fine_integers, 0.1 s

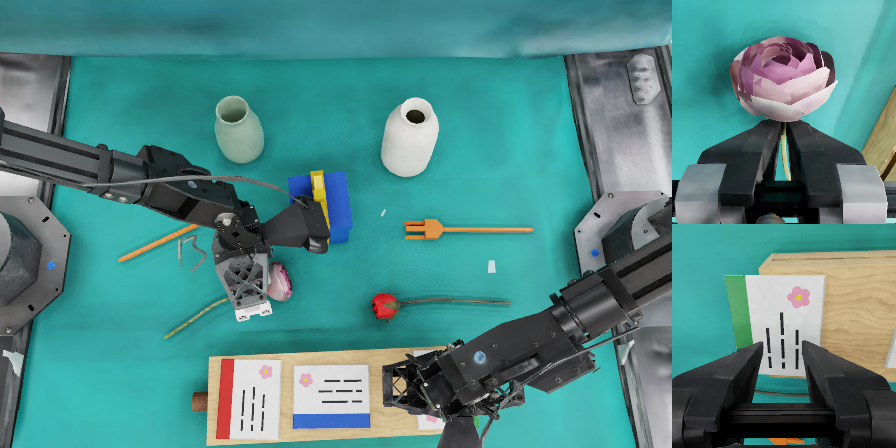R -185 -145 103, -1 -10 -99, 1 99 -11, 29. L -39 107 20, -27 -6 -96, -93 -24 27, 1. Camera -222 0 827, 33 -2 -94, -1 -100 2
-18520,-14544,10313,-233,-31246,1644,2861,-3861,10731,1980,23052,-17889,-2577,146

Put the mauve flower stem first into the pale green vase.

-13748,-13661,10945,-6227,-29580,2169,2769,-3470,10647,3218,23030,-17873,-2498,0
